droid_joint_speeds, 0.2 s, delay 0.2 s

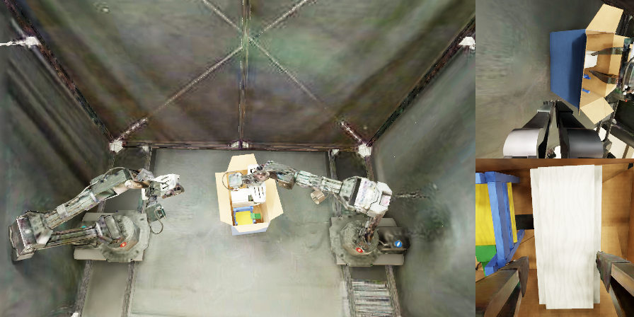R joints -25 13 5 12 59 -38, 155 -32 137, -6 28 -96, 99 15 -2, 48. L joints 33 -39 36 -15 61 117, 112 213 272, 9 -56 -82, 13 -81 57, 0. Camera -234 23 1239, 44 -1 -90, 2 -100 1

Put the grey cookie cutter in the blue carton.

[-0.08, -0.16, -0.29, -0.11, 0.59, 0.36, 0.09, 0.00, 0.00, 0.00, 0.00, 0.00, 0.00, 1.00]
